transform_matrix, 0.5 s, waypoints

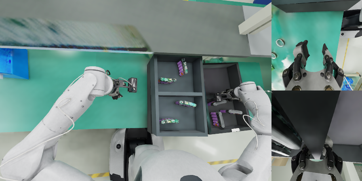R 394 -649 98, -6 -19 -98, 100 5 -7, 29. L 401 201 325, 1 -40 -92, -100 3 -3, 43. Camera 299 204 994, 15 -13 -98, -2 -99 12
right matrix: -0.062 0.997 -0.056 0.394 0.981 0.050 -0.185 -0.649 -0.182 -0.066 -0.981 0.098; gripper: 0.029
left matrix: -0.041 -0.999 0.011 0.401 -0.915 0.033 -0.402 0.201 0.402 -0.027 -0.915 0.325; gripper: 0.043

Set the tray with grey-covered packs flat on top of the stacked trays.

right matrix: -0.063 0.997 -0.054 0.395 0.981 0.052 -0.184 -0.648 -0.181 -0.064 -0.981 0.098; gripper: 0.000
left matrix: -0.019 -1.000 -0.007 0.396 -0.922 0.021 -0.387 0.210 0.387 -0.001 -0.922 0.313; gripper: 0.044
